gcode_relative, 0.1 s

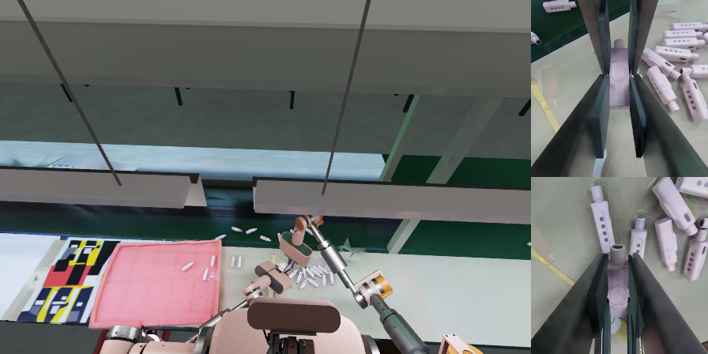R 473 -53 64, -8 5 -100, -64 -77 1, 13. L 446 -30 64, 58 -49 -65, -64 -77 0, 13. Camera -122 42 1242, 69 3 -72, 5 -100 1

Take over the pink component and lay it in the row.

T1 G91 G1 X0.0 Y0.0 Z0.0 A0.3 B0.0 C0.0 S29.5
T2 G91 G1 X0.0 Y0.0 Z0.0 A0.0 B0.0 C0.0 S0.0
